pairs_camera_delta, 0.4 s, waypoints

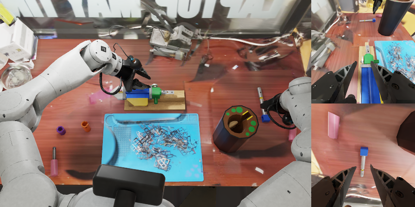R 457 19 1133, 1 16 99, -100 10 -1, 44. L -28 -85 1125, 69 29 67, 2 91 -41, 43. Camera 1121, 0 -42 -91

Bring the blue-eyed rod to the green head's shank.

R: position x=+1 y=+40 z=+14 rotation rx=-2.8 ry=+0.2 rz=+3.8 grip=+1 | L: position x=+0 y=+0 z=+0 rotation rx=+0.0 ry=+0.0 rz=-0.1 grip=+1
